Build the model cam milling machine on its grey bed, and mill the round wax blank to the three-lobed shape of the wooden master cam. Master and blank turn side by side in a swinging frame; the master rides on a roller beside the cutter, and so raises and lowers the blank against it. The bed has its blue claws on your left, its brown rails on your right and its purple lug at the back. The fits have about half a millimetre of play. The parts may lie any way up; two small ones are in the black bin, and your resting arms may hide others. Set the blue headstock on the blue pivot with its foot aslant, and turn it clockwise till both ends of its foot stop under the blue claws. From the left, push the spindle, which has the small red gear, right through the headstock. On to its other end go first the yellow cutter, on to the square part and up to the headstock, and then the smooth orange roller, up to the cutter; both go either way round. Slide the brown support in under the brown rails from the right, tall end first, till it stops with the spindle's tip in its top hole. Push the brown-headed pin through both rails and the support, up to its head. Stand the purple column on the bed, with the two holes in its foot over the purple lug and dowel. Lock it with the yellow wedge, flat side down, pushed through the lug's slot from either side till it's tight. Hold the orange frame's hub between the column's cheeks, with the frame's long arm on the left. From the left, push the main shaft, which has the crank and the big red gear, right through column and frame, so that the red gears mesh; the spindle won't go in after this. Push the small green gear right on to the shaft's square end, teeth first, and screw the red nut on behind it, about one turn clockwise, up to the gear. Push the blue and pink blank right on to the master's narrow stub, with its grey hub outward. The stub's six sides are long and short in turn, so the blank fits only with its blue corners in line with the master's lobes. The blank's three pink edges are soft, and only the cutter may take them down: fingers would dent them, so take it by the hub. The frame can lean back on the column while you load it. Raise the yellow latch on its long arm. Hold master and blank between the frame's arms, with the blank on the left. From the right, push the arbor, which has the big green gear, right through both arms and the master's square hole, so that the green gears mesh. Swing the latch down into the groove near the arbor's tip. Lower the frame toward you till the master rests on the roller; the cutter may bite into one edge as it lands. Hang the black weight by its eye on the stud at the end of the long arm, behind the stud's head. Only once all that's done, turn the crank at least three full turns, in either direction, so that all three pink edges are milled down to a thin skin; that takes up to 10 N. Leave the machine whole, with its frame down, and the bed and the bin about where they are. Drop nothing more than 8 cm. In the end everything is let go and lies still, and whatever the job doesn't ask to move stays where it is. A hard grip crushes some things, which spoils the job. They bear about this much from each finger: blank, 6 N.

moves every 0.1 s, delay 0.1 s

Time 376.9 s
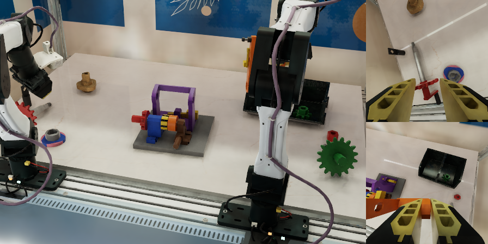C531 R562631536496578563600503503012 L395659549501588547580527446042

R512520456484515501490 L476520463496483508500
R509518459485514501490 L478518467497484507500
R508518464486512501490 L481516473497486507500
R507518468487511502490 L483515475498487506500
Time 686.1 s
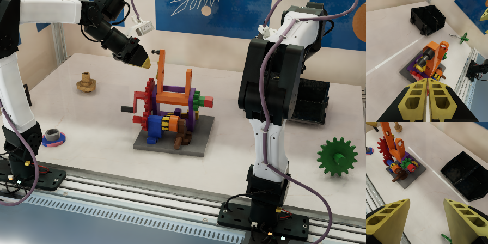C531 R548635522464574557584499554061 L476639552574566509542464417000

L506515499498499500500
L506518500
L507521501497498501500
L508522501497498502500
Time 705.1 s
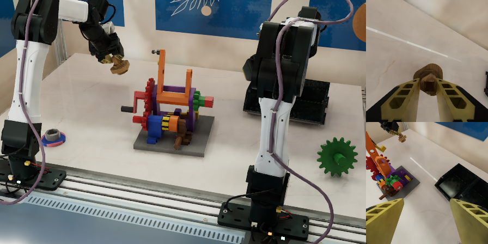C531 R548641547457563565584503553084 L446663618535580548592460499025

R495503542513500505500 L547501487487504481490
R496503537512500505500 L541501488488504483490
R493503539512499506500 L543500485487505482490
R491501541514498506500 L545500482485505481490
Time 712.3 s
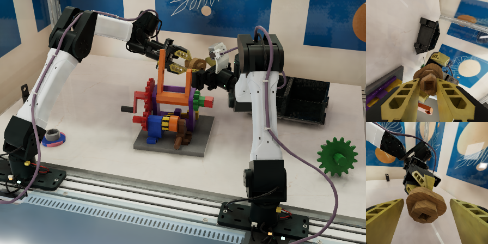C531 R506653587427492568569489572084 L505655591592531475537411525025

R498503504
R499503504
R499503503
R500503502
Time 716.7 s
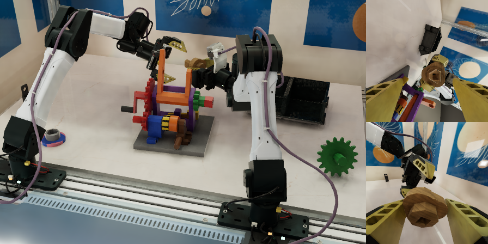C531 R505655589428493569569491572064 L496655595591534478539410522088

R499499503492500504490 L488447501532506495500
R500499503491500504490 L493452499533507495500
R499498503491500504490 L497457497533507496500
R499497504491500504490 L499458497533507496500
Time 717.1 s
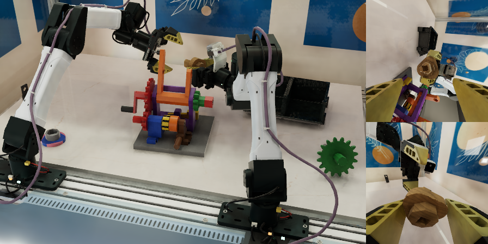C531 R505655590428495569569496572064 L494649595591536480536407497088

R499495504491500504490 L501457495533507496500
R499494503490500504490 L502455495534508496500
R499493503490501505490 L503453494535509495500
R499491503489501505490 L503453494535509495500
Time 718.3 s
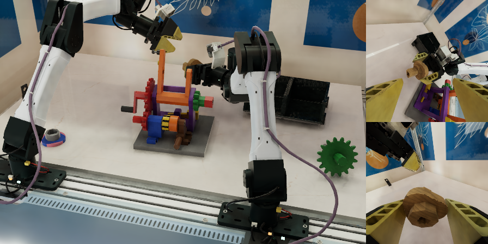C531 R504659594429507570570521568064 L495639594589545489525433430088

R498482500490501505490 L498455493533509497500
R498481501491501506490 L498453493534509497500
R499481501491501506490 L498452493534509497500
R499481500491501506490 L497453493534510497500
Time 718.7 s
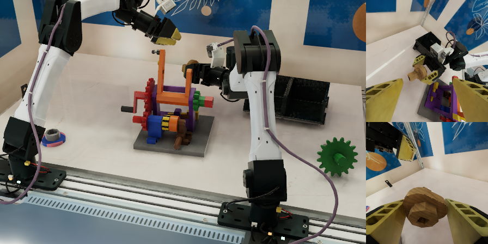C531 R503661595430512570570530565064 L495636593588547492518451414088

R499482500490501505490 L497453493533510498500
R498482499490501505490 L496454492533510498500
R497481499490501505490 L496455491532510499500
R497480498491501505490 L495456490532510499500
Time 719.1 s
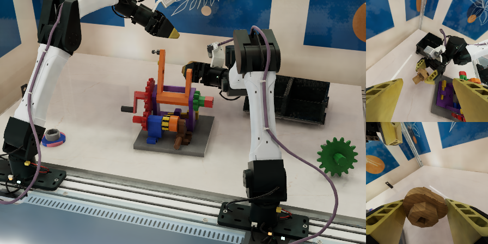C531 R503663596431517570570539560064 L495631593587549495509474404088

R498480498491501505490 L496455490532510499500
R498480498491502505490 L495455490532510499500
R498479498491502505490 L495454490532510499500
R498479497491502505490 L494454490532510499500
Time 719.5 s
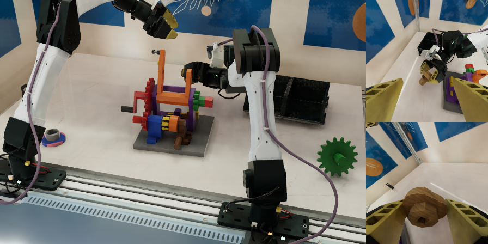C531 R503665596432523569570547554064 L494628592586551498499498400088

R498478497491501505490 L494454489532510499500
R498477497492501505490 L493454489532511500500
R498477497492502505490 L494454489532511500500
R498478496493502505490 L493455489532511500500
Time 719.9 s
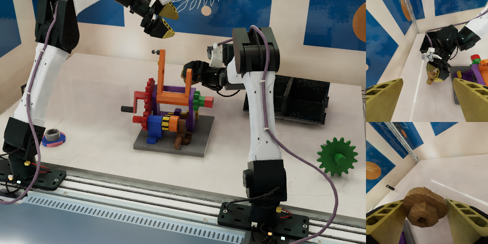C531 R502667597433529568570554546064 L493623591585552502487525404088

R498478496493501505490 L493460488531511501500
R498477496493501505490 L493463489530511501500
R498476497494501504490 L493464489530511501500
R498476496495501504490 L497479495527509501500
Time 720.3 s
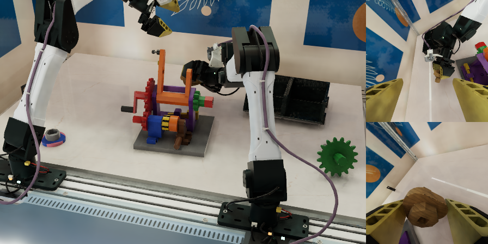C531 R502668596433532567569559541064 L492621591584554505477543413088

R498476496495501504490 L501494501525507500500
R498475496496501504490 L503503504520506499500
R498474496497501503490 L505511508517503497500
R498473496498501503490 L506511510515502496500
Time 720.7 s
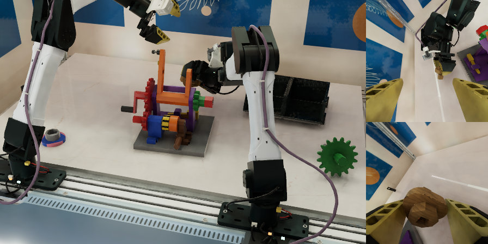C531 R502669596434536566569563536064 L492628590582557505469553421088

R498473496498500503490 L505512509513501495500
R498472497499500503490 L505508507514500494500
R499472497499500503490 L504508505513500493500
R499473496499501504490 L503507503513500493500
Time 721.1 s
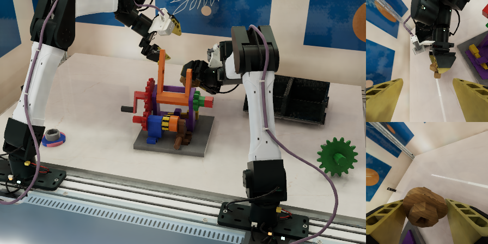C531 R502670596434538565569565532064 L492644591581558505467553422088

R498477496498501503490 L504504502513500493500
R498479496498500503490 L504501501512500493500
R498481496498500502490 L504497500511500493500
R498481496 L505492500510500493500
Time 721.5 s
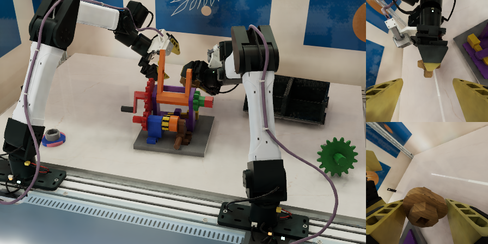C531 R502671595435540564569566529064 L491659589581559505466553422088

R498480497499500502490 L505483502510500493500
R498484497498499502490 L508480502509500494500
R498487497498499502490 L510481502507500494500
R498489496498499502490 L510485501505500495500
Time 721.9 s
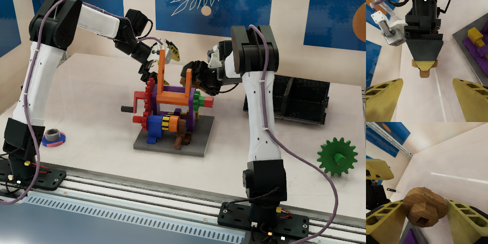C531 R502671596435541564569566528064 L492662589582557506467556424088

R498493495497499502490 L509489500504500496500
R498495495497499502490 L507492500502499496500
R498496495497499502490 L507496500501499497500
R498498496497499502490 L507499499
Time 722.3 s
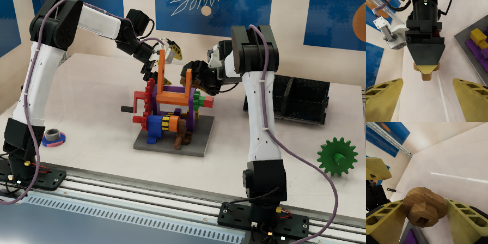C531 R502671595435541564569567528064 L493662589583556506467557425088

R498499496496499502490 L507500499500499498500
R498500496496499502490 L506502500
R498500496496499502490 L505502500
R498500496496499502490 L504502501
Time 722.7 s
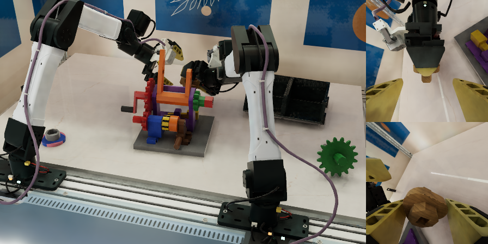C531 R502671595435542563569567527064 L494662588583555506467558425088

R498500496496499502490 L503501501
R498499496497499502490 L503501501
R498499496497499502490 L503501501
R498499496497499502490 L503501501
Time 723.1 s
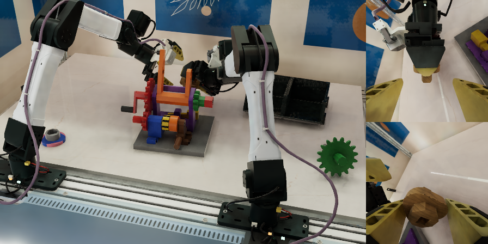C531 R502671595435542563569567526064 L494662588583555506468558425088

R498498496 L503501501
R498497497 L502500501
R498496498 L501500501
R498495499
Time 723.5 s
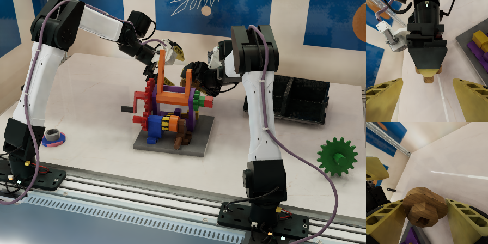C531 R502672595435544562569568524064 L495662589584554507469558425088

R498495499
R499495499
R499496500
R500496500
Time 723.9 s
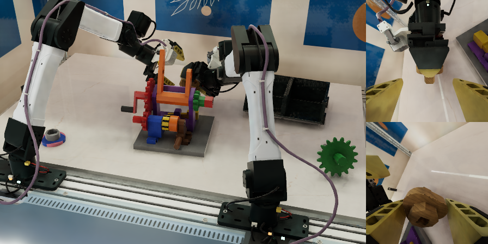C531 R501672594434543561568569525064 L495662589584554507469558425088

R500496500
R500496501
R500496501
R501497501
R500496501
R500497501
R500497501
R500497501
R500497501
R500497501
R500497501
R500497500
R500498500
R501498500 L502502500
R501498500 L505504499
R500498500 L507506500499500500500
R500498500 L509507500
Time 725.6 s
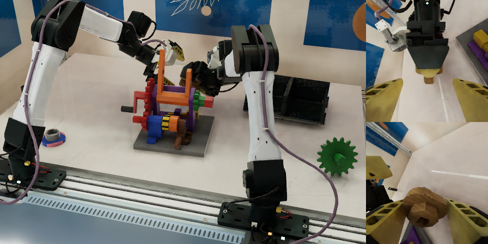C531 R501672594434543561568569525064 L495663589584555507469558424088

L510506501
L511502503
L509498503
L508495504
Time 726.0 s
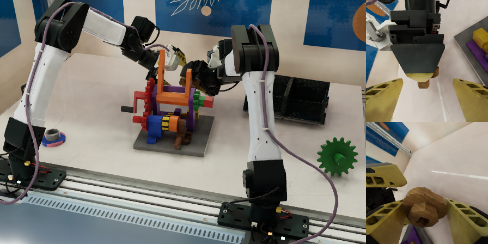C531 R501671594434543561568569525064 L497667587583556505467555423088

L506493505
L506494505
L506494505
L506494504
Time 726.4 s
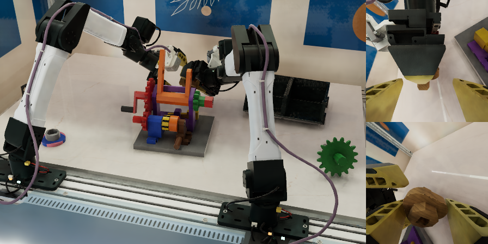C531 R501671594434543561568569525064 L498668587583556506468556423088

L506493504
L507493505
L507493505
L507493505
L508493505
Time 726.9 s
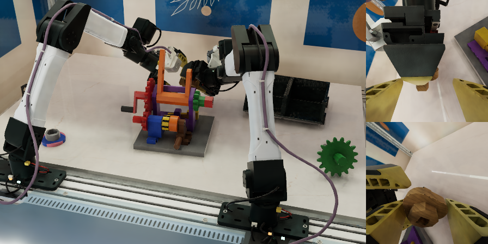C531 R501671594434543561568569526064 L498668587583556505468555423088

L509493506
L511494505
L512495505
L512496504
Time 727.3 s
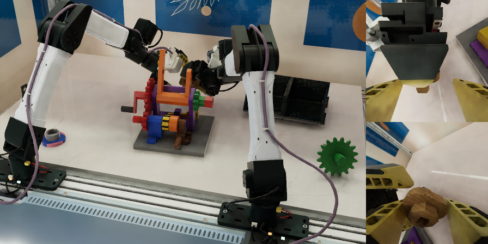C531 R501671594434543562568569525064 L500669588583556506468556423088

L512497504
L511498503
L511498503
L510497503
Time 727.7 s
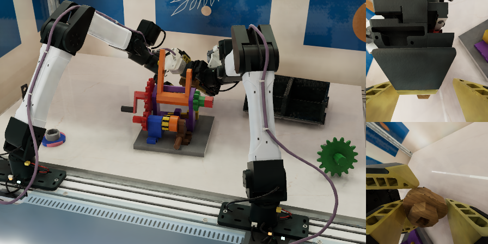C531 R501671594434543562568569525064 L502670588583555506468556424088

L509497503
L508496503
L507496503
L506495503
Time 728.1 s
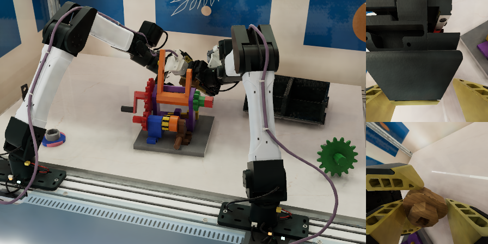C531 R501671594434542562568569525064 L503671588583555506468556424088

L505495503
L505494503
L505494503
L504494503
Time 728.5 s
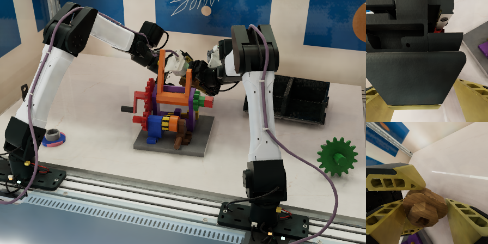C531 R501671594434542562568569526064 L504671588583555506468556424088

L502495502
L500497502
hold
hold
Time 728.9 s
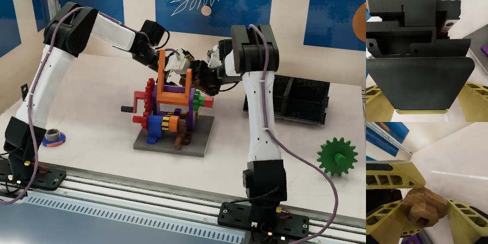C531 R501671594434542562568569526064 L505670589584555507469557424088

L500500500500500500460
L500500500500500500460
L500501499499500500460
L499501498499501500460
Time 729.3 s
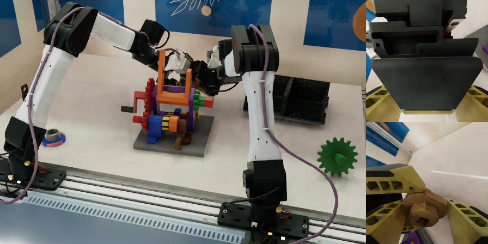C531 R501671594433542561568569526064 L505669589584554507469558424068

L499501498499501500460
L499501498499501500460
L499501498
L499501498
L499501498
L500501498
L500501498
L500501498
L500501498
L500501498
L500501498
L500501498
L500501498
L500501498
L499501498
L499501498
L499501498
L500501498
L500501498
L499501498
L499501498
L499501498
L500501498
R500500500500500500521 L500501498
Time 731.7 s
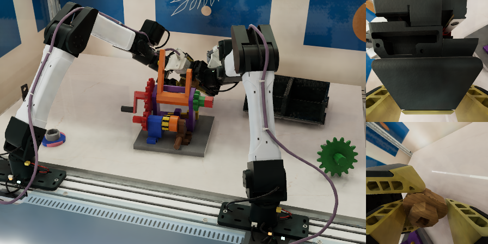C531 R501671594434543561568569525064 L505670589584554507469558424068

R500500500500500500521
R500500500500500500519
L500498504
L500498506503498500490
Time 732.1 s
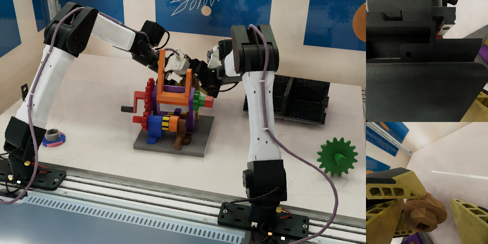C531 R501671594434543561568569525084 L504670587584555504468555423068

L500498506503498500490
L501498505503498500490
L501498505503498500490
L500498505503498500490
L500498505503498500490
L500498504
L500499503
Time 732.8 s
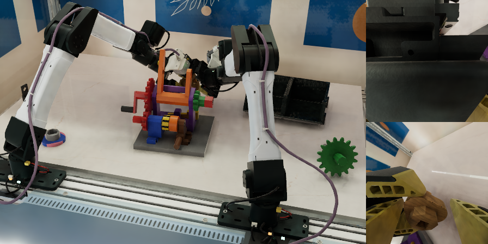C531 R501671594434543561568569525084 L505670589583555506468556424068

hold
hold
hold
hold
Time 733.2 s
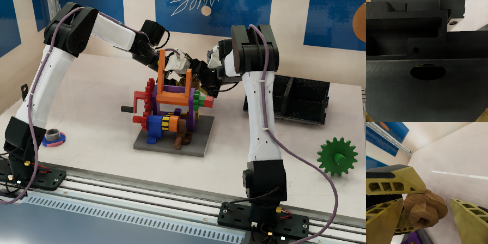C531 R501671594434543561568569525084 L505670589584555507469557424068

hold
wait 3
R508491492501499500500
R517481483503499500500
R521474476503498500500
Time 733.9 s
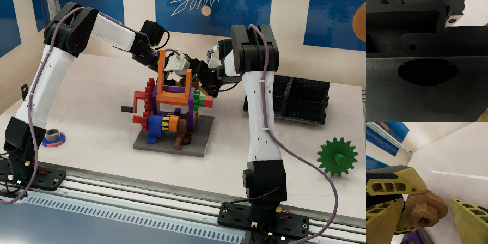C531 R501671593434543562568569526084 L505670589583555507469557424068

R528471475503500498500
R531475474502501496500
R525481472500501495500
R515482472498501489500
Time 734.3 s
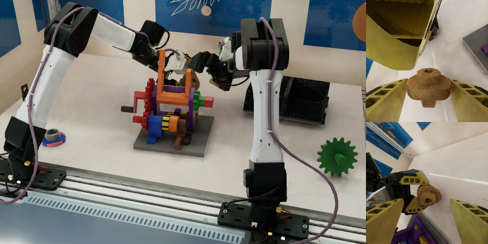C531 R512659586438542567572564527084 L505670589584554506469557424068

R507481473498502484500
R509476478498506480500 L489485504500496501490
R512474481499508477500 L478471508499493502490
R514480479497509475500 L469467510498489503490
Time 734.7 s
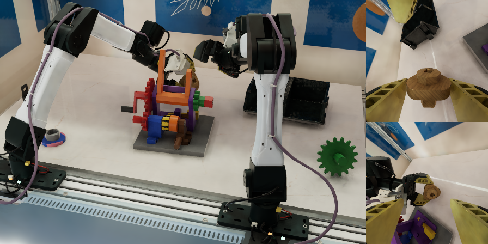C531 R515646581448547572582550527084 L504671589583556507469556423068

R517483478496509474500 L462462514497486504490
R521485473495510474500 L457466514496483505490
R523486470494509474500 L456474511493482507490
R523485466494509473500 L455482506492482508490
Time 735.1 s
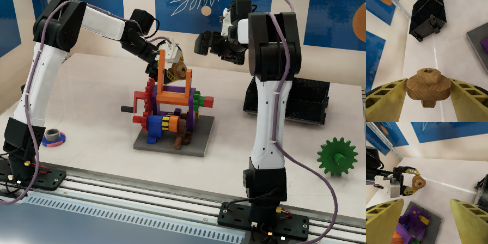C531 R520638574466556575594529520084 L493661594579559518478554419068

R523484464494508473500 L454483504491482508490
R518491472494506480500 L465486501493486506490
R506492472494501483500 L467485501494487506490
R495493471494498485500 L467485499494487505490
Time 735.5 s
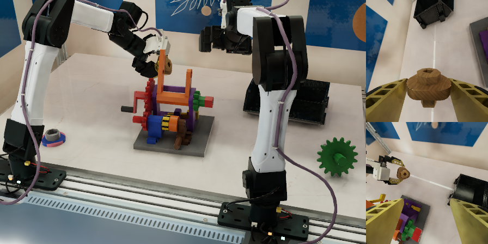C531 R524631565482562576598509515084 L482659596571566526487548413068

R487492470494496487500 L467486498494487505490
R479489471496493491500 L465484498495487505490
R475489474497491494500 L465483498496487505490
R469491474496489496500 L465484497496487505490
